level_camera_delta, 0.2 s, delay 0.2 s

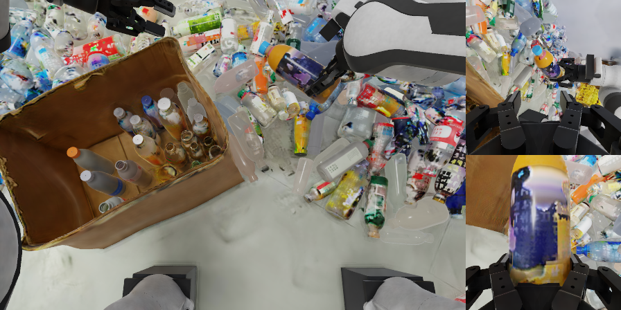R 194 558 346, -32 95 3, 60 18 78, 62. L -141 406 389, 84 53 -3, 53 -85 -1, 52. Camera 938, -1 96 29, 100 1 0

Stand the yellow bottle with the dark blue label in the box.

R424466512523453534461 L505488499501501496499
